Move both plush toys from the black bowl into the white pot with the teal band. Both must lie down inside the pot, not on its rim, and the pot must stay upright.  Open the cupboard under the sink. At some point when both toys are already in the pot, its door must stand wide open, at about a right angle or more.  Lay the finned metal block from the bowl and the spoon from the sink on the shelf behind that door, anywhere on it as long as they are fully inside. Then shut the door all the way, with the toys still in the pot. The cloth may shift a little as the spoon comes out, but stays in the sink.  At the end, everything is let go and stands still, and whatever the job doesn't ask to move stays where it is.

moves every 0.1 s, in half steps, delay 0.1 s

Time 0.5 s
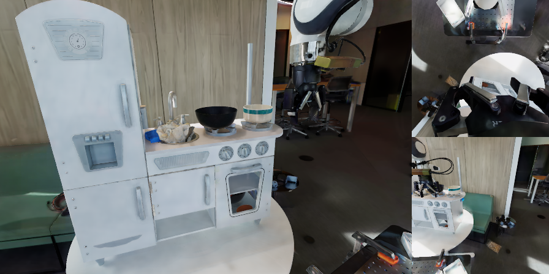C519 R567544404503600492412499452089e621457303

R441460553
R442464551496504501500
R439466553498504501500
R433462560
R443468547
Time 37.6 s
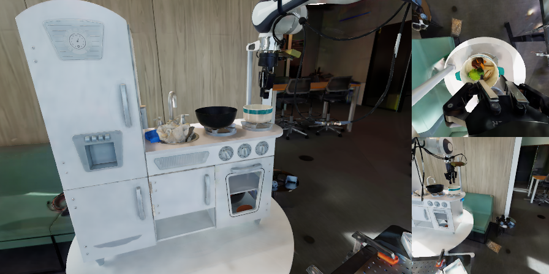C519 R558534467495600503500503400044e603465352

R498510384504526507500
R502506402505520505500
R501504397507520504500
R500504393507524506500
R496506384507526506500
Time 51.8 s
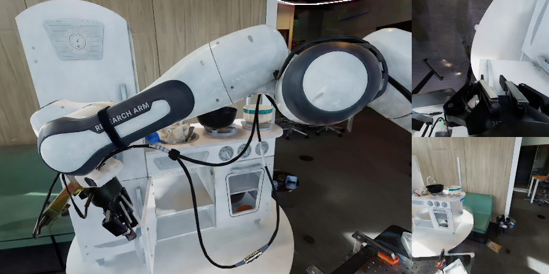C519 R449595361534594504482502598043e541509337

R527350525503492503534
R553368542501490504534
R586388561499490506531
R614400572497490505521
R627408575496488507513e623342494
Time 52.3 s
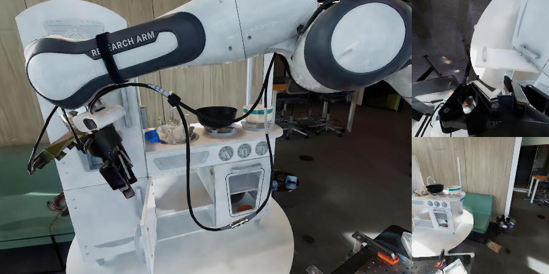C519 R455569368532595506477501597072e549495335

R632412572498488510500e631350486
R634414567500486510500
R633416560500486510500
R629416559497486512500
R627418561497486512500
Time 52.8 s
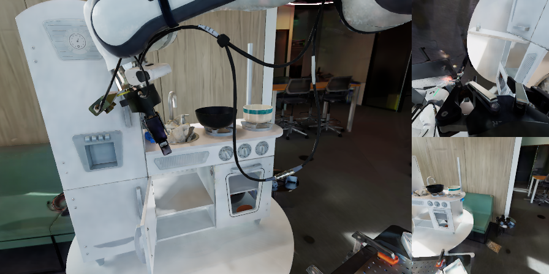C519 R476550382528596506470503595076e568474335

R621422570497486514500
R615426576499484514500
R594444579499486514500
R573460578499488514500
R557474576499488512500
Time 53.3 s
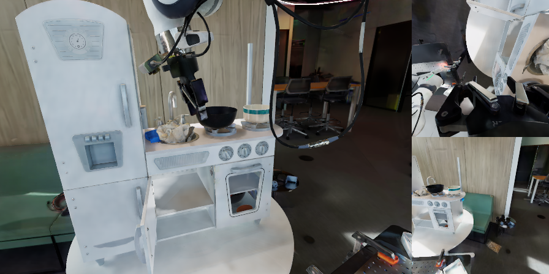C519 R497534396523597505463503593076e584464333

R535488558500490510500
R525496566500490510500
R520500575501490511500
R521498590501490511500
R515500578502492509500
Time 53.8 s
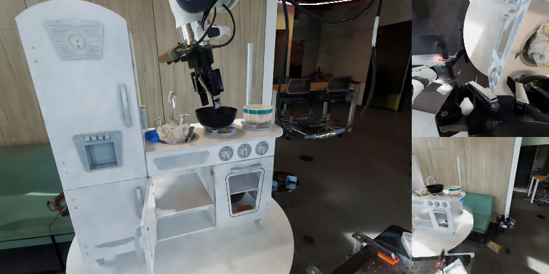C519 R504531408519598505458503591076e588463335

R508504584500492508500
R497506592500492508500
R492510605502490509500
R489512594502492509500
R488516598502492509500
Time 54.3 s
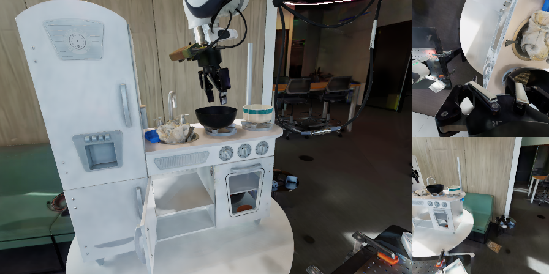C519 R508531421515599505454503589076e587464339

R487516602500492508500
R486514612500492508500
R486512597502494507500
R487514602502492507500
R487514602502492507500
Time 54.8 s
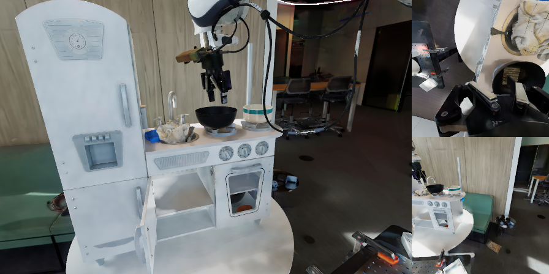C519 R509533435512599503451503587076e584468346

R487514602502492507500
R488512598503494505500
R489512576503496505500
R488510565501496502500
R490508555
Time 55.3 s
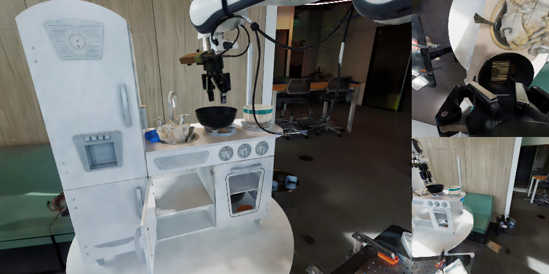C519 R509535448509600504448501585076e580473353

R491506551501496502500
R495506546
R498506543
R498506539
R499506537500498500500
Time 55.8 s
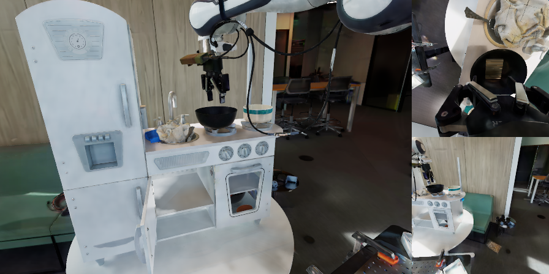C519 R509535453508600505447500585076e578477357

R499508537
R500508533
R499506529
R499506522
R499504518
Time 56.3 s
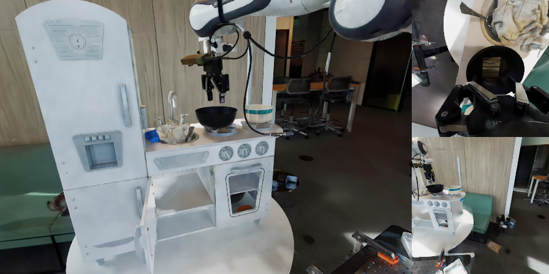C519 R509536456507600504446500584076e577479359

R500504516
R500506516
R500506515
R500506510
R500502506
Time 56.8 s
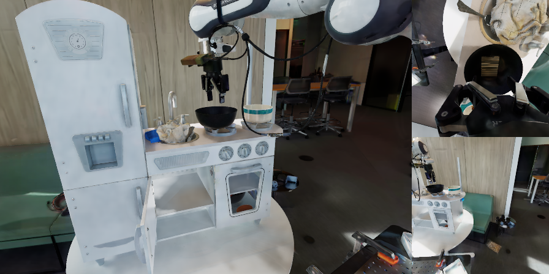C519 R509536458508600505446500584076e576481360

hold
hold
hold
hold
hold
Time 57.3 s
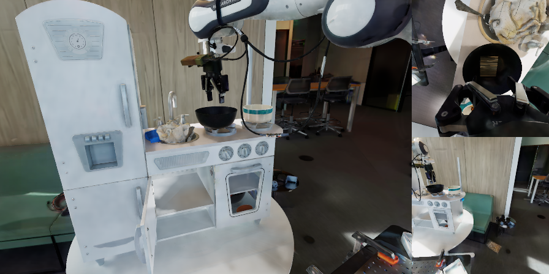C519 R509536459508600505446500584076e576481361

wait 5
R500524498498498500500
R500548500
R501570502
R499582506
R496566507
R498560508
R498550508505498503500
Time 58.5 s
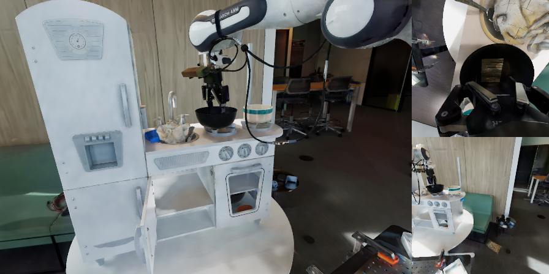C519 R509548458509600502445503584076e576482361

R499544506505498505500
R499532504505498503500
R500526502
R500522502
R500520502
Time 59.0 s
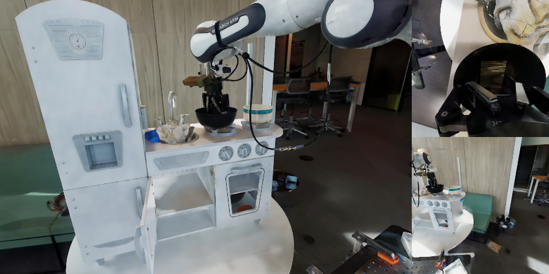C519 R509554459509600503445503584076e576482361

R500520502
R500520502
R500520502
R500518502
R500512502
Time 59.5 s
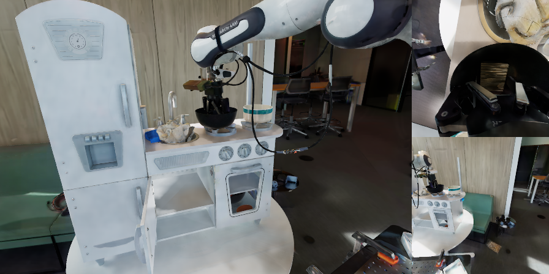C519 R510558459509600503445503583076e576482361

R498506501
R497502503
hold
hold
hold
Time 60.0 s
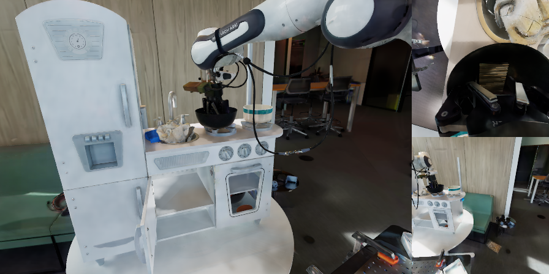C519 R509559460508600504445501583076e576481361

R503498497
R503498497
hold
hold
hold
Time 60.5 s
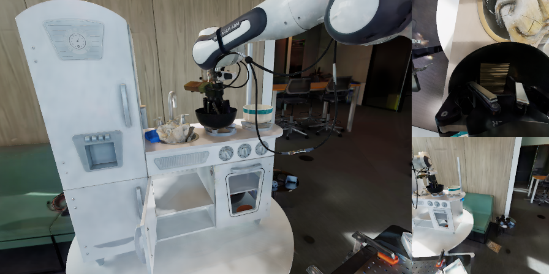C519 R510559459507600504445500583076e577480360

hold
hold
hold
R498500501500500500460
R498500501500500500460
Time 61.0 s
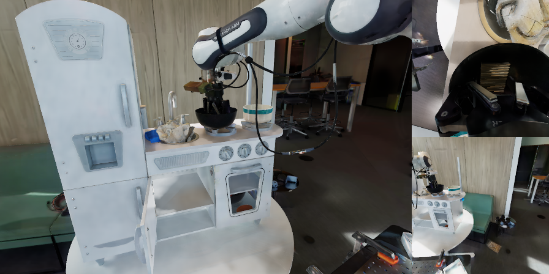C519 R510559459508600505444500583073e577480360

R500500502500500500460
R500500502500500500460
R500500502500500500460
R500500502500500500460
R500500502500500500460
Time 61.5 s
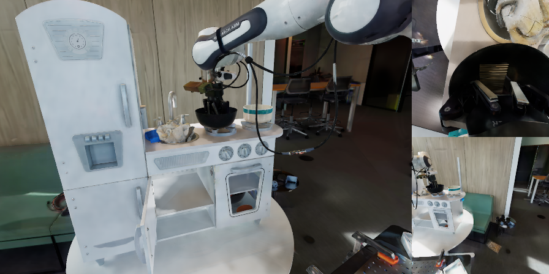C519 R510559459508600505444500583060e577480360

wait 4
R498478501
R498454501
R498416500
R499384496
R502376492
R502382492
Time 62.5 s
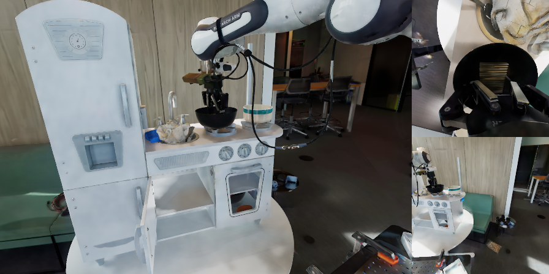C519 R509546460507600506444499583060e577480360

R501422494
R501458494
R501488496
hold
R500504498
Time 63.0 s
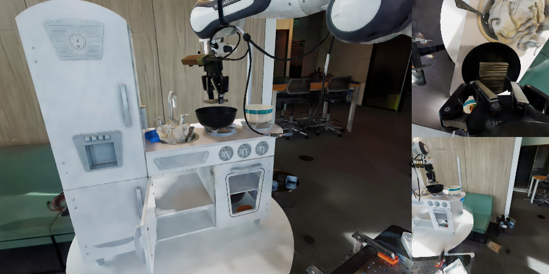C519 R509536459507600507445498583060e577480360

hold
hold
hold
hold
hold
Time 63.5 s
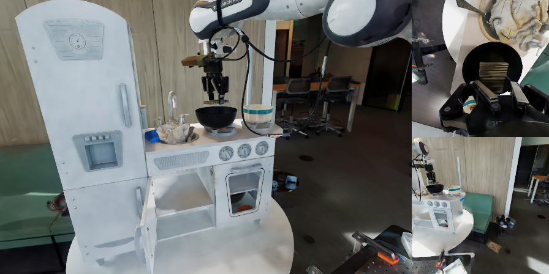C519 R509536459508600505444500583060e576481361

hold
hold
hold
R503500472502494499490
R507498446507486498490
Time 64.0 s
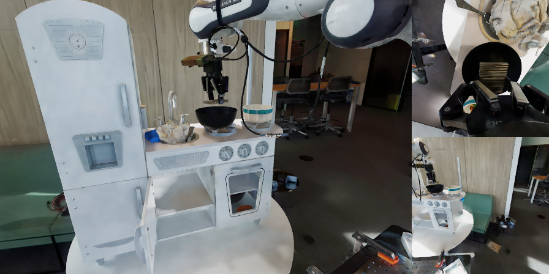C519 R509536459508600505444500583060e577480360

R514498419512478495490
R521496398516474494490
R530494382518470492490
R533498401516478496490
R537502400516476496490
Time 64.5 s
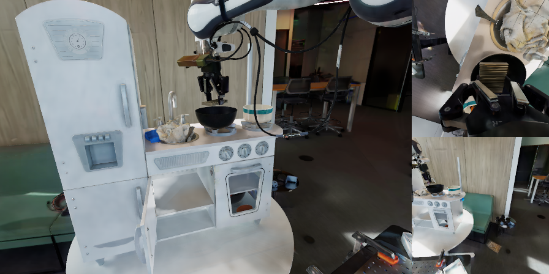C519 R508535447511599512433498574060e582471350

R541506401517476496490
R541508395518472494490
R535508410515478498490
R534506405515476498490
R536504406517474498490
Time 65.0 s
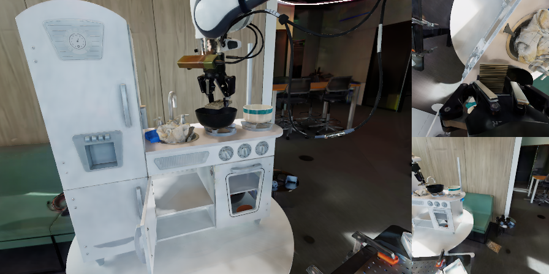C519 R510534432513597521423496564060e591462337

R536506398519470497490
R532506413517476498490
R529512410517474498490
R525520409519470499490
R522524411519470499490
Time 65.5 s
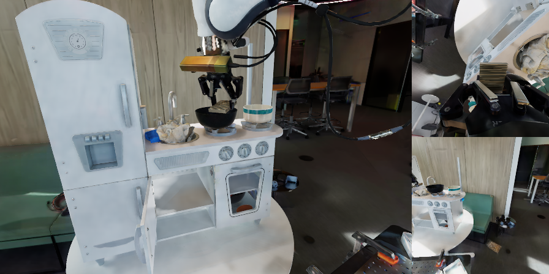C519 R512534418513594531414495551060e600458327

R510540410521466497490
R501552414523464498490
R498552427521468499490
R488564441519470499490
R481572454519472499490
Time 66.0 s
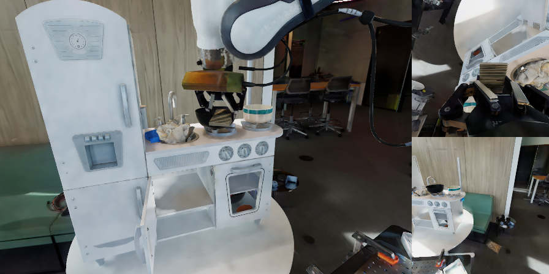C519 R510541405510589544405496531060e606456320

R472578462519472499490
R463586466518470501490
R456592468516470500490
R452594469516470500490
R465574475512478501490
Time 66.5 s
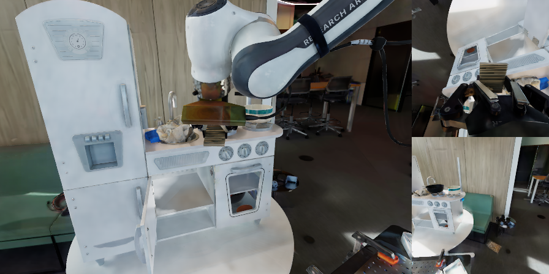C519 R502555401505583555401498512060e602457321

R465576477512480501490
R462578478512478501490
R456586477514474501490
R467574475510480502490
R469580478509480504490
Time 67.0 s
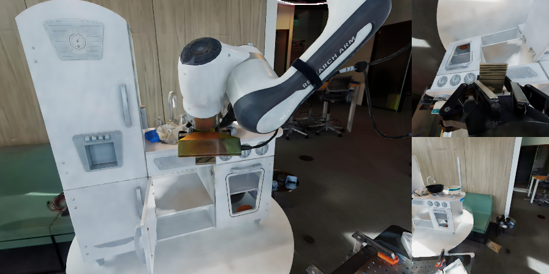C519 R495567400500578563400501499060e594459326

R468584482511480505490
R463592484513476505490
R470578480507482506490
R469582484507482506490
R466584489509482506490
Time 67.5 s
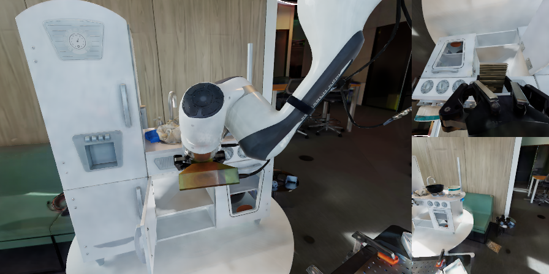C519 R490580400493572569401502488060e585463331

R463592493512480509490
R471580491506484508490
R473586493506484508490
R472588497509484506490
R469596499511482507490
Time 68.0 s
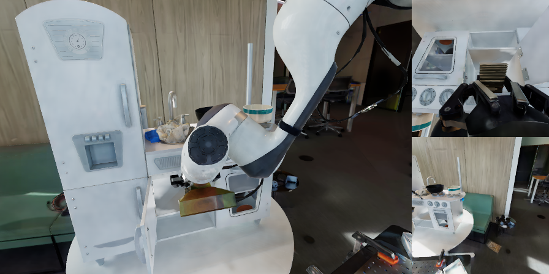C519 R484593402484564575402501479060e575469336

R479582495507486506490
R478580505507486504490
R473576516509486504490
R468580527511486505490
R479568519507488504490e458548527
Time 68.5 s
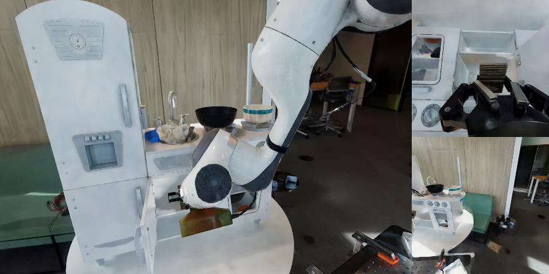C519 R478606407476557578404501471060e566478342

R476562529503492503490e465548532
R475554541501492502490
R471548557500492502490
R479542542498494501490
R478540546496494501490
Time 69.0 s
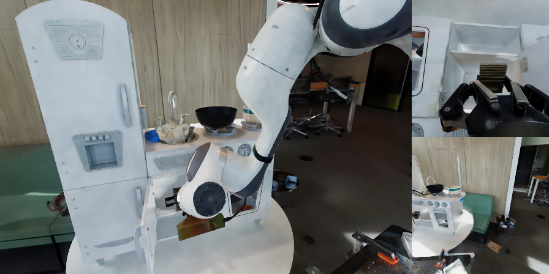C519 R473613418474552581405501468060e560487348

R476538548494494500490
R471536557492494498490
R480534540490492498490
R480538538491492496490
R481540536491490496490
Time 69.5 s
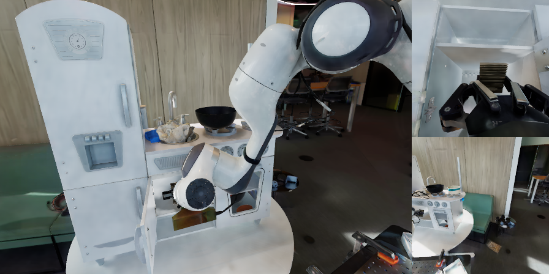C519 R469616431474551582405500470060e557494354

R484536521491490496490
R488542507491490494490
R493548496491490494490
R494550492491490494490e494528517
R493552494491488496490
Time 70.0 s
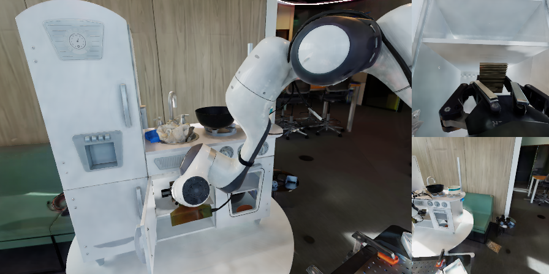C519 R466619437474551582405500470060e556500358

R492548498491488496490
R492544498491490496490
R494542492491490496490
R492534483491490496490
R493534480491490496490
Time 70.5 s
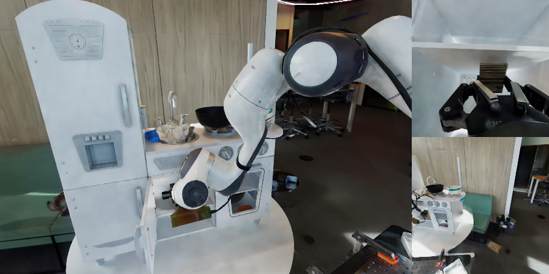C519 R466624441474551582405500470060e555504360

R495534480491490496490
R497540481491490496490
R499544479489490493490
R500544475489490493490
R503544472489490493490
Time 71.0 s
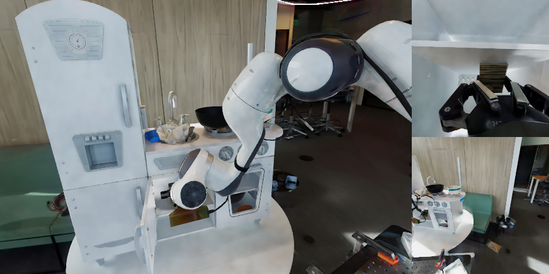C519 R464624443474550583405499470060e554506361

R505544470489490493514
R508544469487490493514
R508544467487490493514
R508540469489490493508
R504524474491490496500
